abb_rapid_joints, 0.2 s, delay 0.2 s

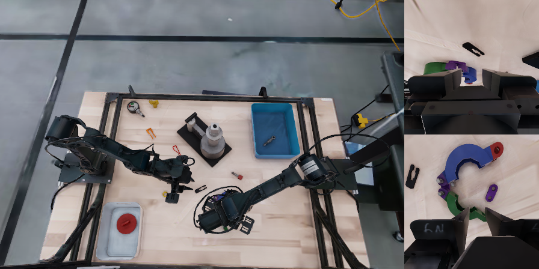R joints 27 128 102 -64 0 142, -186 -68 49, 0 0 -100, -44 -90 0, 28. L joints -8 93 39 8 1 0, -67 70 62, -12 -68 -72, 99 -17 -1, 28. Camera -297 23 1031, 42 1 -91, 3 -100 1
T_ROB_R: MoveAbsJ [26.9,128.3,102.4,-64.0,0.0,141.6], vmax, fine, tool0;
T_ROB_R: g_MoveTo 28.0;
T_ROB_L: MoveAbsJ [-7.8,92.8,39.3,7.6,0.8,0.2], vmax, fine, tool0;
T_ROB_L: g_MoveTo 27.5;

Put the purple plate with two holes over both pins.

T_ROB_R: MoveAbsJ [28.5,119.4,86.5,-57.2,-0.4,157.2], vmax, fine, tool0;
T_ROB_R: g_MoveTo 26.9;
T_ROB_L: g_MoveTo 27.0;
